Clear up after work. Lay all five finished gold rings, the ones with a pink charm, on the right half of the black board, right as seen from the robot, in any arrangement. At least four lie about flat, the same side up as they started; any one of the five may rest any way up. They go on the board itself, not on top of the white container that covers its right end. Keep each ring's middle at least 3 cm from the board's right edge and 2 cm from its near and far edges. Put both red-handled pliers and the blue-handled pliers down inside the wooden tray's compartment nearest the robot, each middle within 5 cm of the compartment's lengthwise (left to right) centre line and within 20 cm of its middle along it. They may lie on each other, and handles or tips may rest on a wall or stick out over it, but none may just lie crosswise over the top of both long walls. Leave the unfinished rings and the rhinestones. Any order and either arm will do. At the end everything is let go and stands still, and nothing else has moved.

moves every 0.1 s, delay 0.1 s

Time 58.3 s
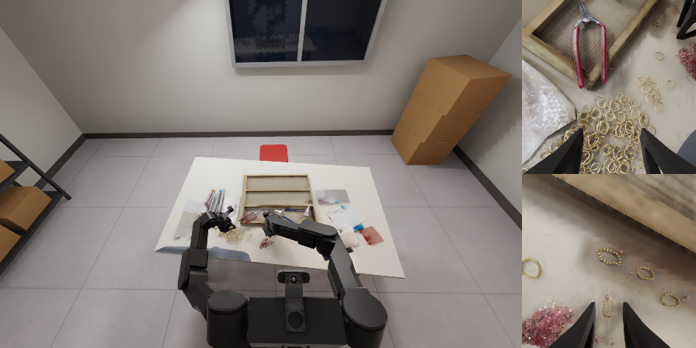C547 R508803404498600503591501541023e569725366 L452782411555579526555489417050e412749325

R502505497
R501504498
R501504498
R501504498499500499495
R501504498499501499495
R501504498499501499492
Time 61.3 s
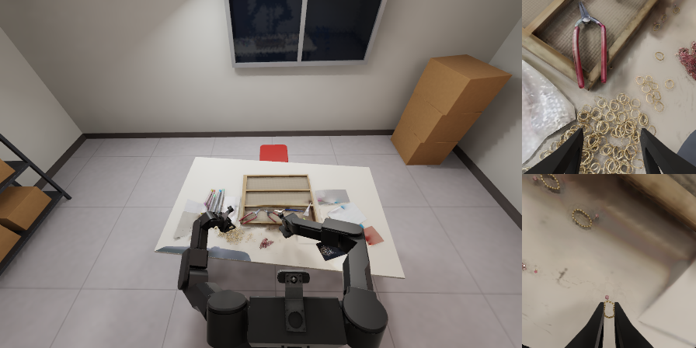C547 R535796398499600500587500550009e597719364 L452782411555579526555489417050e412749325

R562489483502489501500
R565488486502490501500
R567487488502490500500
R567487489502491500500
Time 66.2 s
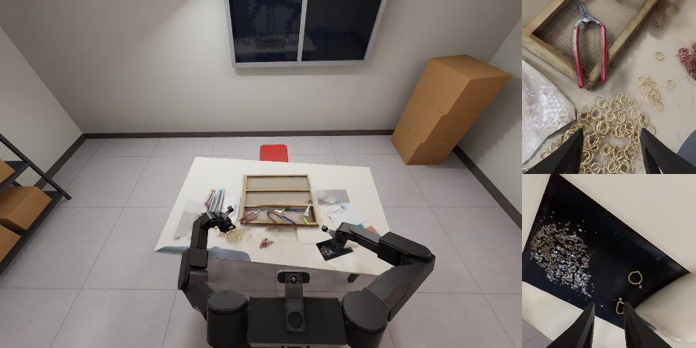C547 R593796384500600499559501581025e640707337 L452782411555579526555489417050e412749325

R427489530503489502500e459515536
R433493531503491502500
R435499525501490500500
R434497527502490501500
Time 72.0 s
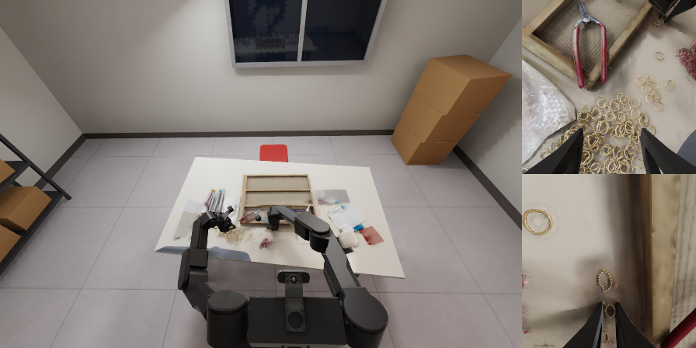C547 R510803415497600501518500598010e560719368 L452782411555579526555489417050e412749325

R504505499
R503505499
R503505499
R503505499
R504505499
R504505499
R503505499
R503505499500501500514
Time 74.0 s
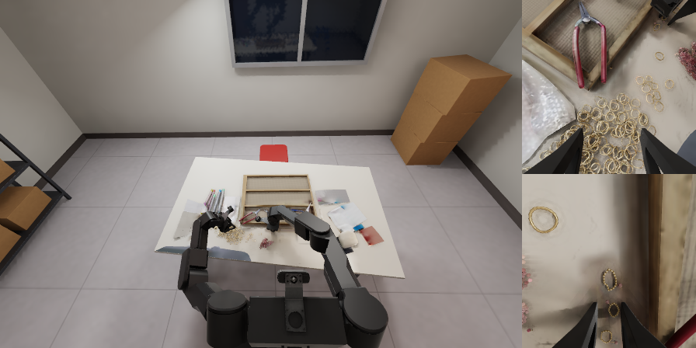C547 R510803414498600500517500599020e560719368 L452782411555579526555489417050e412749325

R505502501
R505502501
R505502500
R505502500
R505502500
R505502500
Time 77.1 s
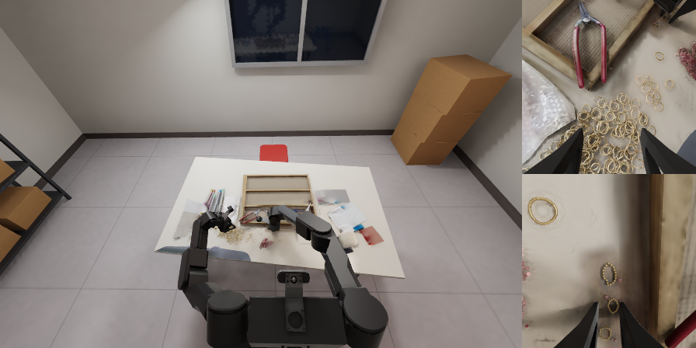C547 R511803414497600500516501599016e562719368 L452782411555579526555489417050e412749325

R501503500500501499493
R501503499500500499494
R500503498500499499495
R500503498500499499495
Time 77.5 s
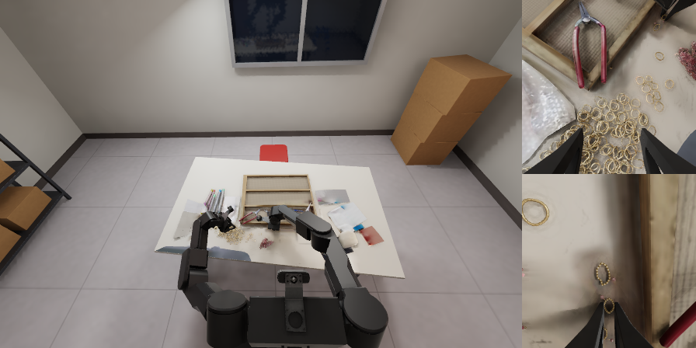C547 R511803415496600501518500598008e562719368 L452782411555579526555489417050e412749325

R499503497500499499495
R499503497500499499506
R499503497
R499503497
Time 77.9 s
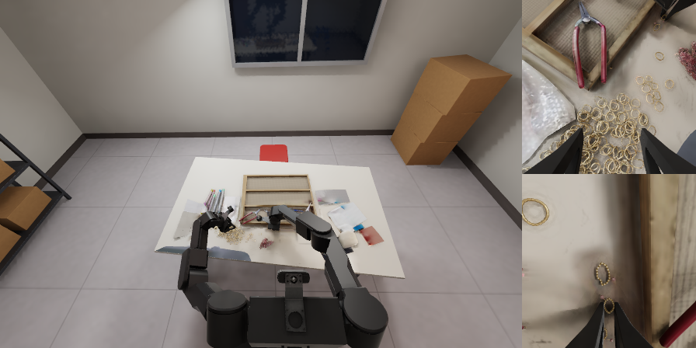C547 R511803415497600501517500598008e562719368 L452782411555579526555489417050e412749325

R499503497
R499503497
R499503497
R499503497
R499503497
R499496497
R499489497
R505474495
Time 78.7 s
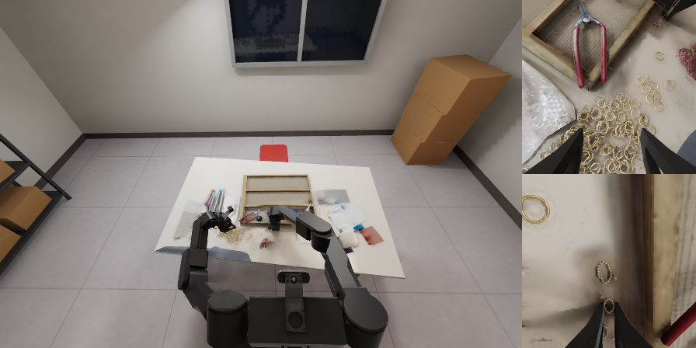C547 R512803414499600501517500599008e564719368 L452782411555579526555489417050e412749325

R512460497500500502500
R534464493502500503500
R550473489503501503500
R562486478
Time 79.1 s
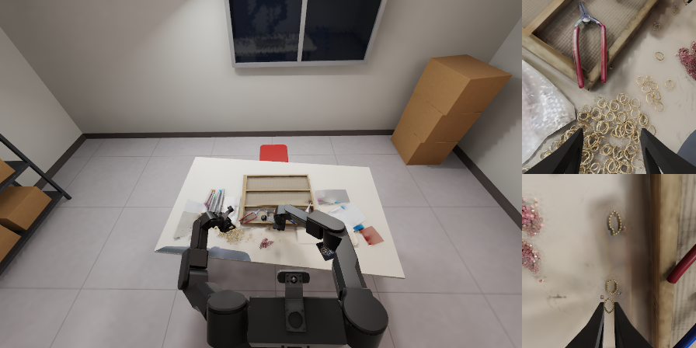C547 R522796410499600500520500598008e579716368 L452782411555579526555489417050e412749325

R561490475501500502500
R555491472501500503500
R555494471
R559494473500500502500
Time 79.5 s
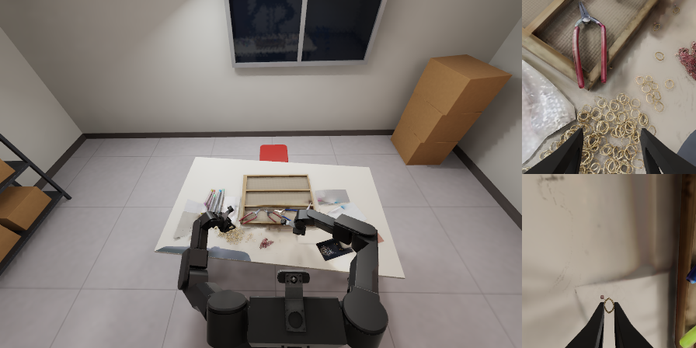C547 R549794401499600500522500598008e608714361 L452782411555579526555489417050e412749325

R561493475500501501500
R561494475501501501500e553495462
R561495475501502501500e550496459
R559496475500502502500
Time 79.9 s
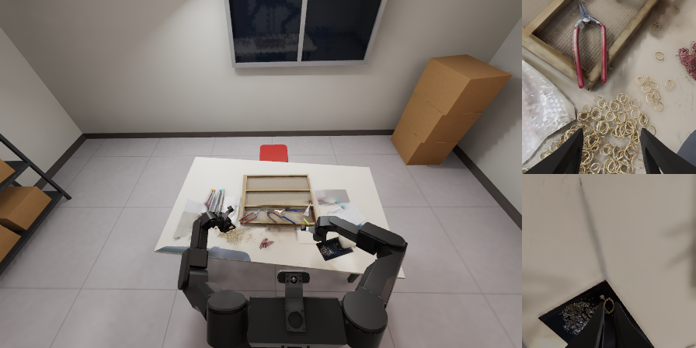C547 R575794390499600500524501597008e630711347 L452782411555579526555489417050e412749325

R561494478501502501500
R551497484
R542503486
R520510493
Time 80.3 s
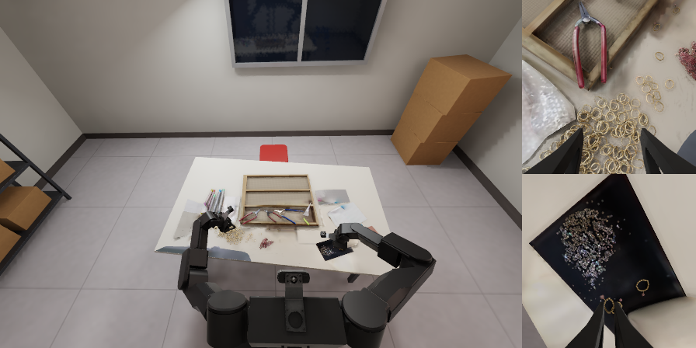C547 R598795381498600500527501596008e644708333 L452782411555579526555489417050e412749325

R508514499
R504511502e499510498
R504508503e499508499
R500503506
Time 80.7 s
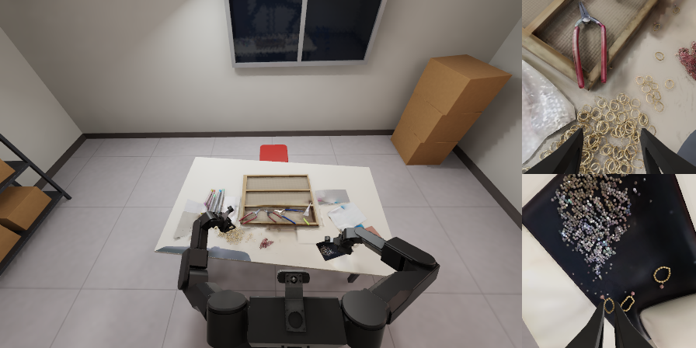C547 R602800378498600499526501597008e646710330 L452782411555579526555489417050e412749325

R499499508
R498498507
R497498507
R497498507
R497498506
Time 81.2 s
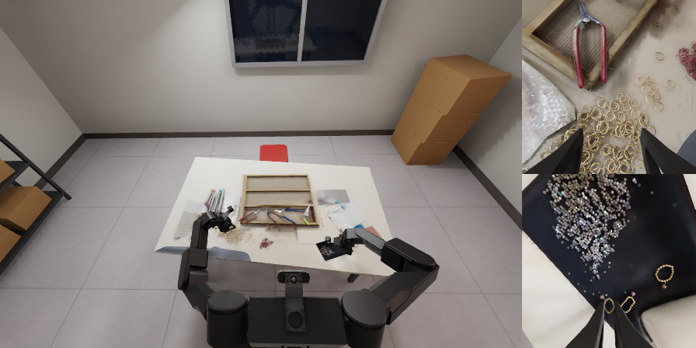C547 R603801378498600499527501596008e646711329 L452782411555579526555489417050e412749325

R497498504
R499498503
R499498502
R500499502
R500499502
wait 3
R499500502
R499500503
R499500502
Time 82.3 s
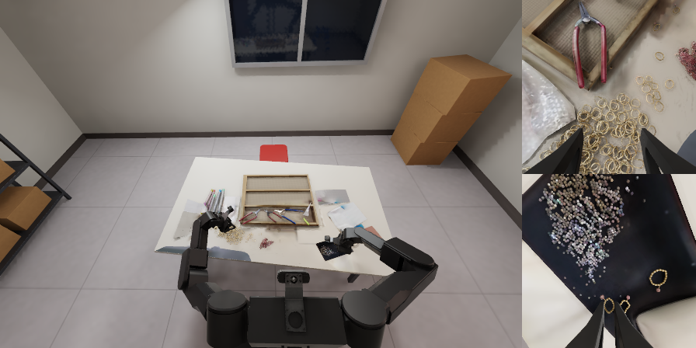C547 R602801379498600500527501596008e645711330 L452782411555579526555489417050e412749325

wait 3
R501500501
hold
R501501501
hold
R500501500500499500514
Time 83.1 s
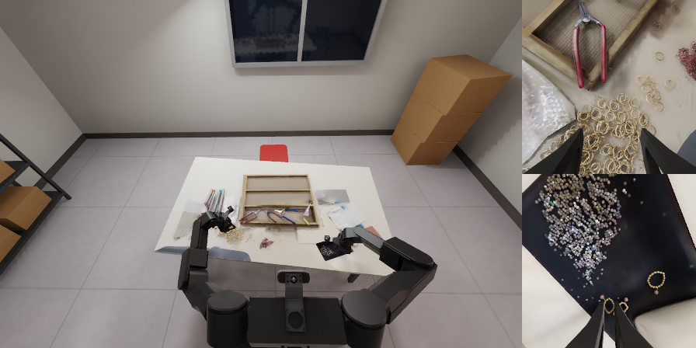C547 R602801380498600500527500596008e645711330 L452782411555579526555489417050e412749325

R499501500500499500506
hold
hold
hold
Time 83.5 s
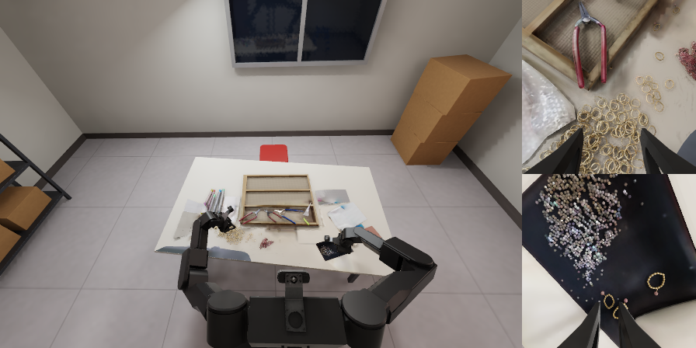C547 R602801380497600500526500597015e645711331 L452782411555579526555489417050e412749325

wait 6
R500498500
R500496500
R500486500
R500476500
R479473507501499502516
R462476513501499502516
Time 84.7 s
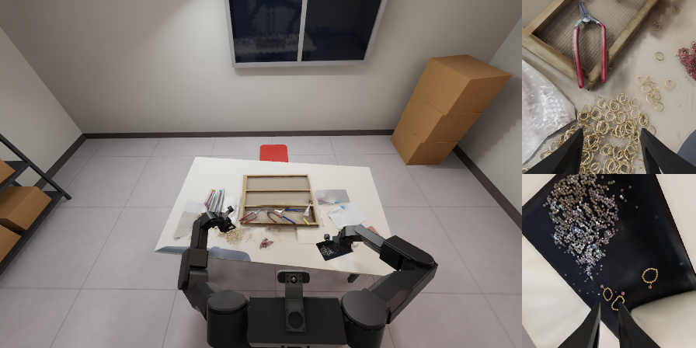C547 R602797380499600499526501597017e644710332 L452782411555579526555489417050e412749325

R439486520501497502511
R422492524501495503500
R421496524500495503500
R430498526e454518536
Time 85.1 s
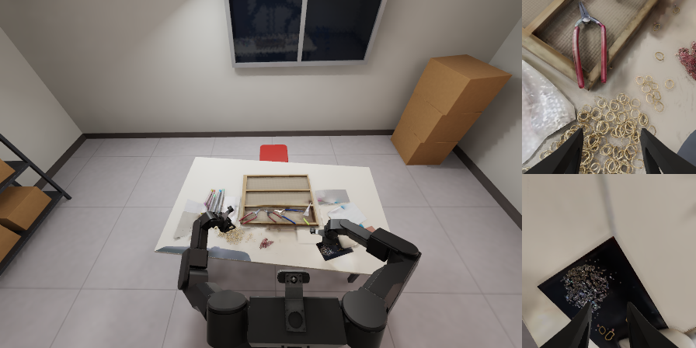C547 R579793388498600500523501597030e634713343 L452782411555579526555489417050e412749325

R435498528501499501500e452515534
R433500526
R433502523499499501500
R435500527
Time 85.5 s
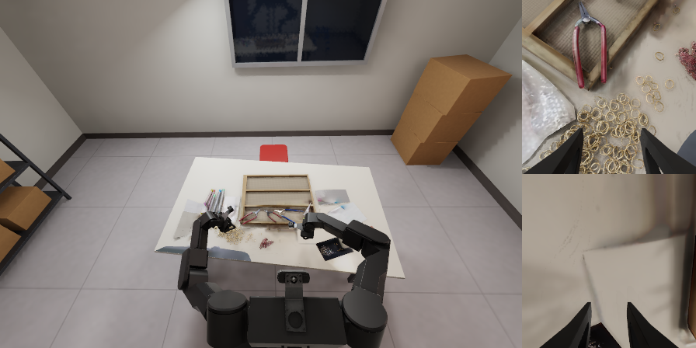C547 R552793398497600500520500598030e614718356 L452782411555579526555489417050e412749325

R436498529500500500500
R437500528500500499500
R451507522
R464514518499500499500
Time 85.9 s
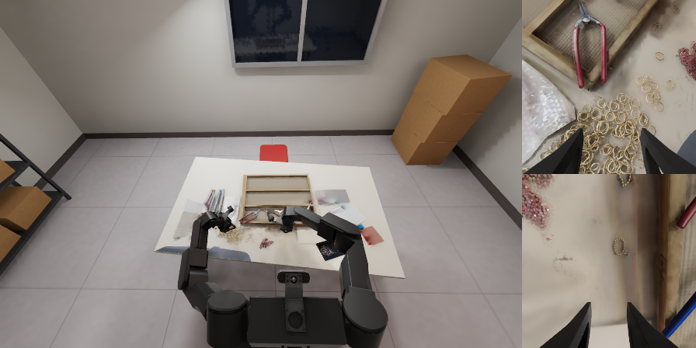C547 R525793408496600501518500598030e589719366 L452782411555579526555489417050e412749325

R488519511
R504521510500504497500
R506518503
R503516499
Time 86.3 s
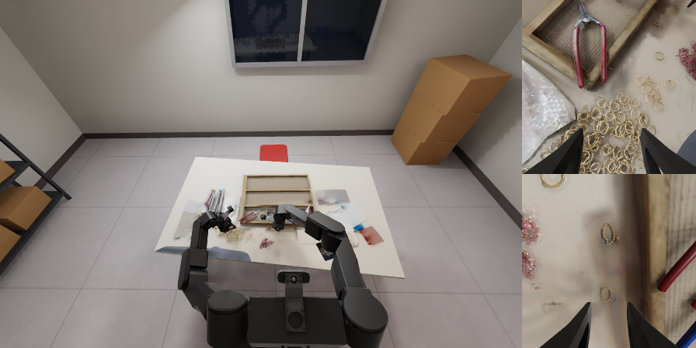C547 R518797413496600501519499598030e575720368 L452782411555579526555489417050e412749325

R498514494
R498513493
R501512494
R502510494
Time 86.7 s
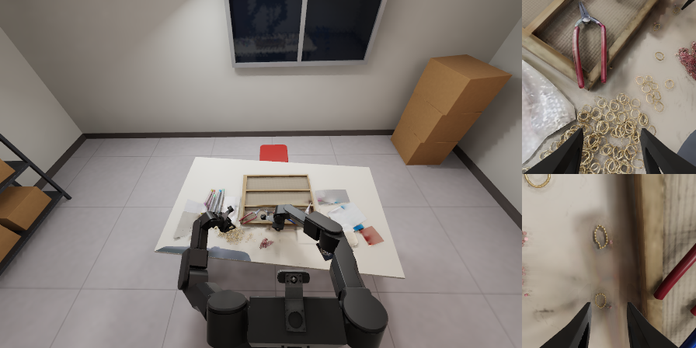C547 R517799414496600501519499598030e573720368 L452782411555579526555489417050e412749325

R502509493
R501509493
R501509493
R501509493
R501507494
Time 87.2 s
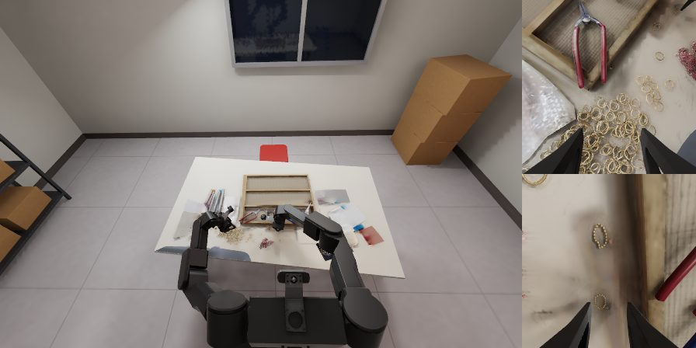C547 R517800414497600501519500598030e573720368 L452782411555579526555489417050e412749325

R501503497
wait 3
R500502500
R500504500
R500506499
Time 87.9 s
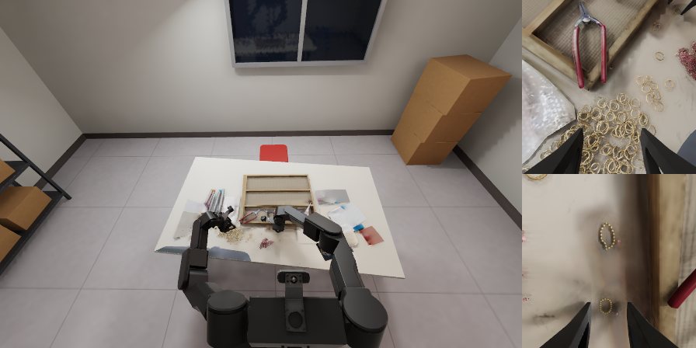C547 R518802413497600500519501598030e573721368 L452782411555579526555489417050e412749325

R501507499
R501506499
R501505499
R500504499
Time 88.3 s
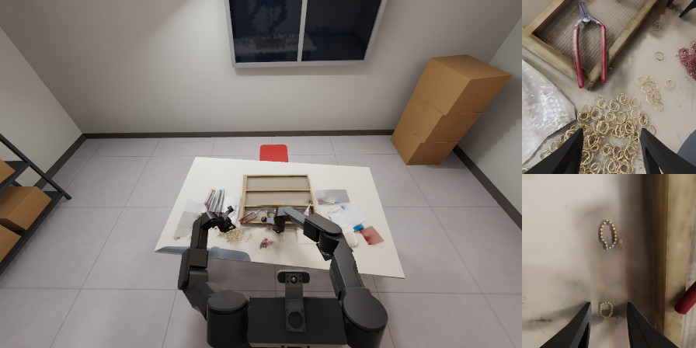C547 R518803412497600500519501598030e573722367 L452782411555579526555489417050e412749325

R501504499
R501504499
R501504499
R501504499
R501504499
R501504499
R501504499
R501504499
R501504499
R500500499
R500495500
R497494500
R494494501
R495496502
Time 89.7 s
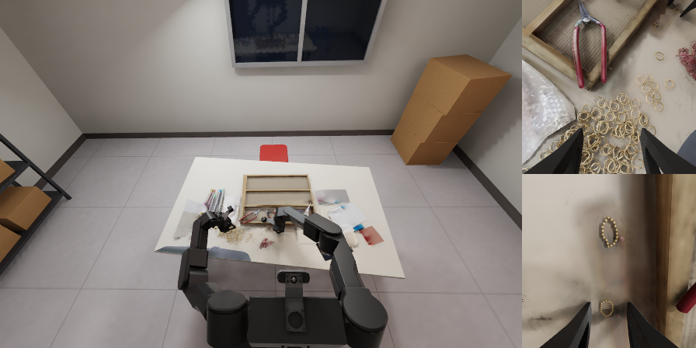C547 R519803412498600500518500598030e573722367 L452782411555579526555489417050e412749325

R495498502
R495499502
R498502502
R499502501
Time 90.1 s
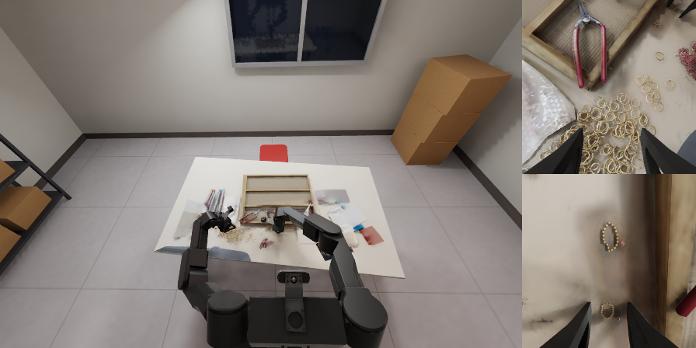C547 R518803412497600500518500598030e572722367 L452782411555579526555489417050e412749325

R501503500
R501503500
R501503500
R501503500
R501503500
R501503500
R501503500
R501503500
R501503500
R501503500500500500495
R501503500500500500495
R501503499500501500492
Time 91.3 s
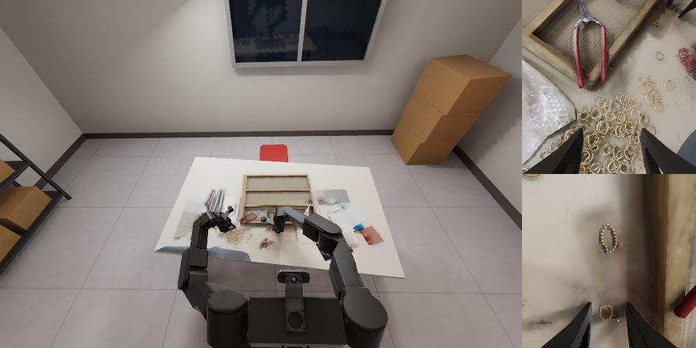C547 R517803413497600501518500598028e572722367 L452782411555579526555489417050e412749325

R500503498499500500492
R500503498499500500492
R501503499499500500492
R500503498499500500492
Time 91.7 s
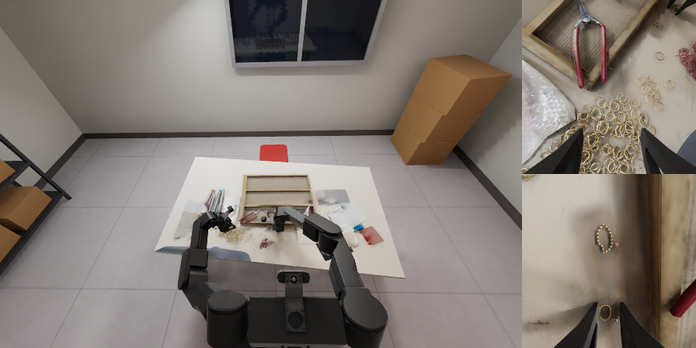C547 R518803413496600501519500598017e572722367 L452782411555579526555489417050e412749325

R500503497499500499493
R499503497499500499495
R498503497500500500495
R498503497500500500495
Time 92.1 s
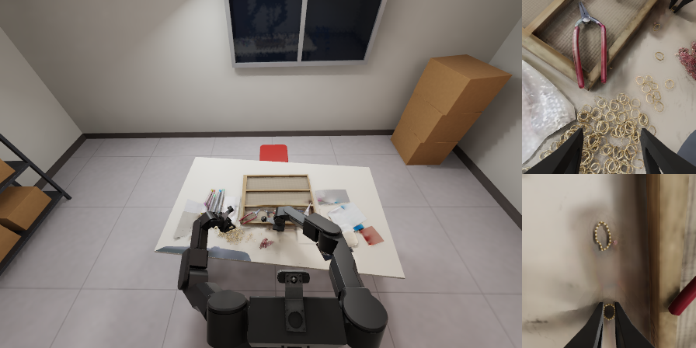C547 R518803413497600501519500598010e572722367 L452782411555579526555489417050e412749325

R498503496499500500495
R499503496499500500506
R498503497
R498503497
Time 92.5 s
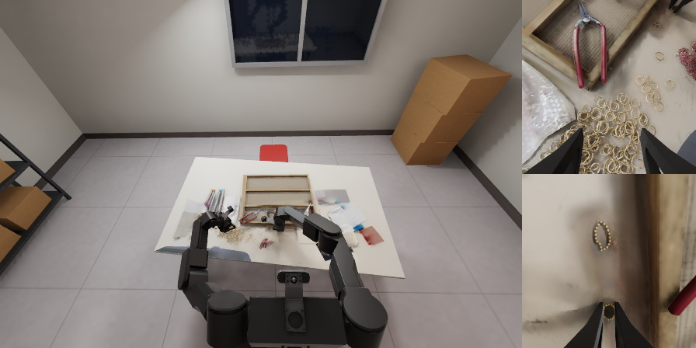C547 R518803413497600501519500598009e572722367 L452782411555579526555489417050e412749325

R499503497
R498503497
R499503497
R499503496
R498503497
R499497497
R499490497
R502476497
R507462501
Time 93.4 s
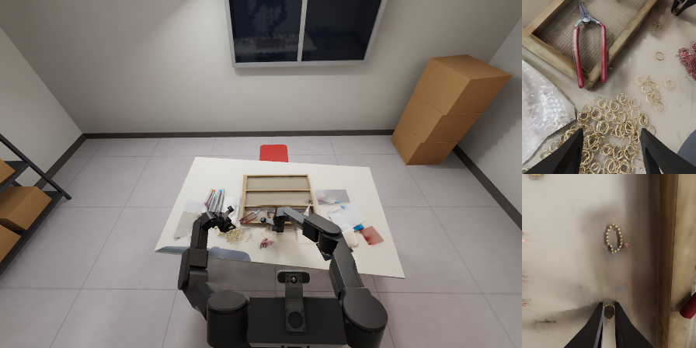C547 R517803410499600499518502598009e574722367 L452782411555579526555489417050e412749325

R533464501503497502500
R553469501504494503500
R567477497503494502500
R567482495503495501500
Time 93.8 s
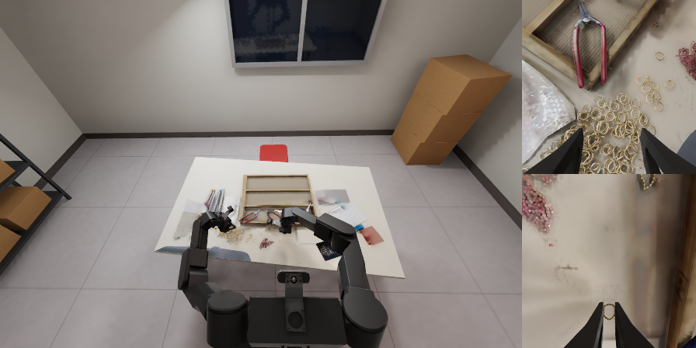C547 R531797405498600496513504599010e590720365 L452782411555579526555489417050e412749325

R561483492504493501500
R560484490504493501500
R564485491503494500500
R566487490503494500500
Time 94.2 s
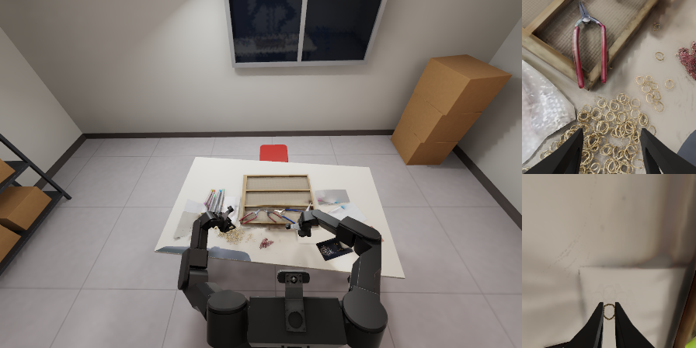C547 R555796399497600497503503600010e612717358 L452782411555579526555489417050e412749325

R565487491503495500500
R565487490503495500500
R565487491503495500500
R564487490503495500500e539490466
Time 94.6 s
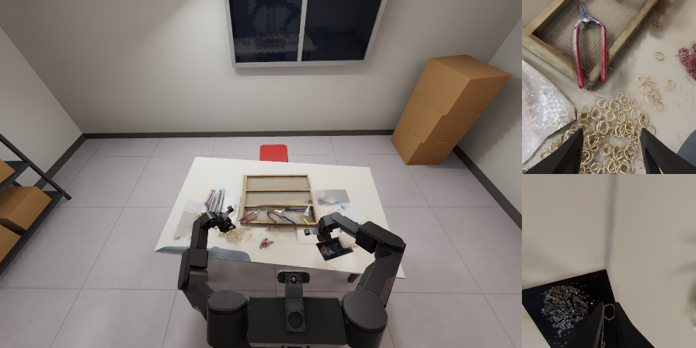C547 R579796391497600497493503600010e629713348 L452782411555579526555489417050e412749325

R553491495503497500500e530496471
R540498496502499502500
R523505500
R513508505503503500500
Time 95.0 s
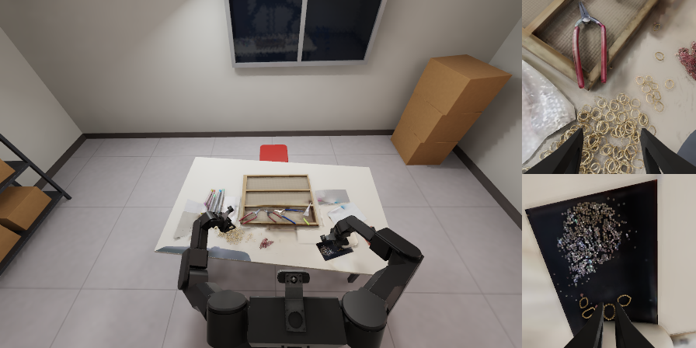C547 R597797386497600497485503599010e638712339 L452782411555579526555489417050e412749325

R511505507503503499500
R509502507502502500500
R508497510503502500500
R507495510503503500500
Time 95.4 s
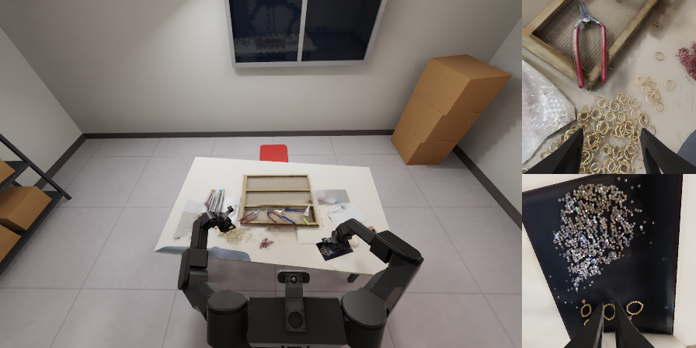C547 R599802385497600497485503599010e639715337 L452782411555579526555489417050e412749325

R505494509502502500500
R505493509503502500500
R505492510503502500500
R504492509
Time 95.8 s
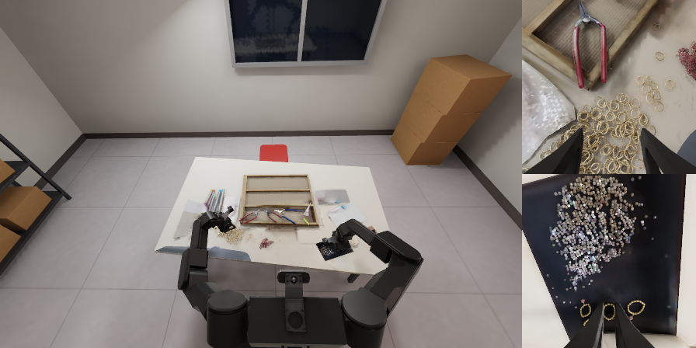C547 R600802385497600497486503599010e639715337 L452782411555579526555489417050e412749325

R503492509
R503493508
R504494507
R504495505
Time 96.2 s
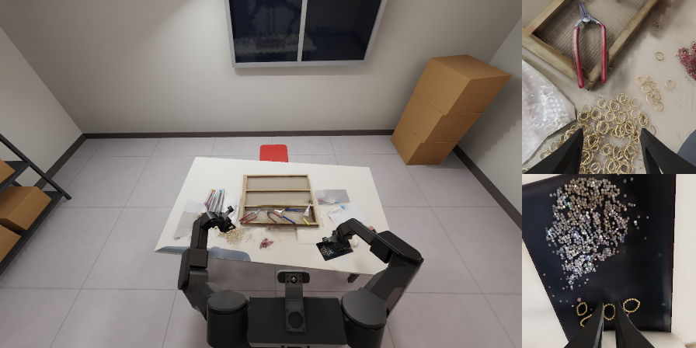C547 R600802386497600498487502599010e639715337 L452782411555579526555489417050e412749325

R503496505
R502495504
R502496503
R501498501
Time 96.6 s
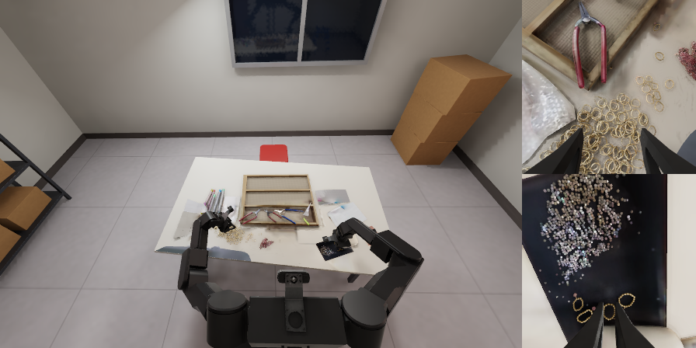C547 R600801387497600499487501599010e639714337 L452782411555579526555489417050e412749325

hold
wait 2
R501501499
R502502499
R502503499
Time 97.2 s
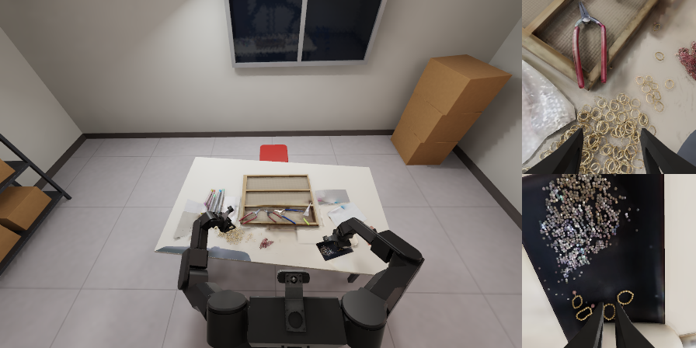C547 R601801387497600499487500599010e639714337 L452782411555579526555489417050e412749325

R501504499
R501504498
R501504498
R500504498499500500514
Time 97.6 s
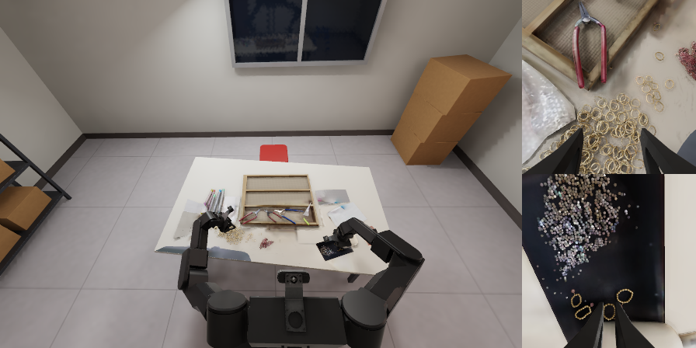C547 R601801387497600500487500599010e639714337 L452782411555579526555489417050e412749325

R500504498499500500506
R500504498
R499503498
R498503498
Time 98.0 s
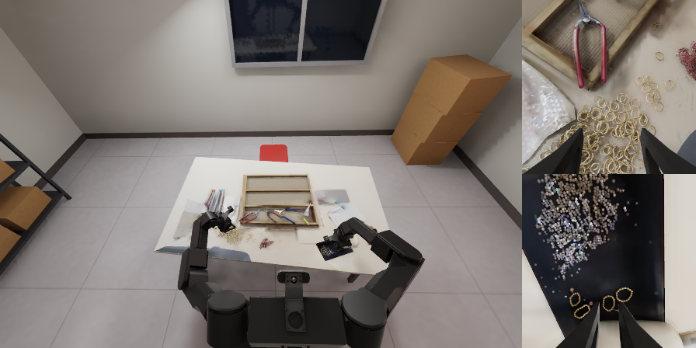C547 R601801387497600500488500599016e639714337 L452782411555579526555489417050e412749325

R499503498
R499503498
R499503498
R499502498
R499501499
hold
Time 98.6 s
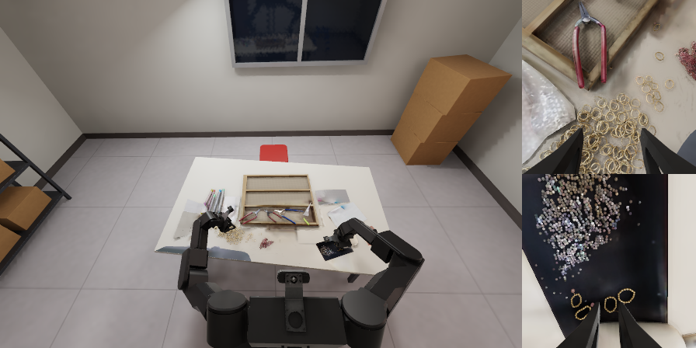C547 R602801387497600499488500599016e639714337 L452782411555579526555489417050e412749325

hold
R499498499
R499496499
R499488500
R498480500
R485473506502506500516
R474468513503512500516
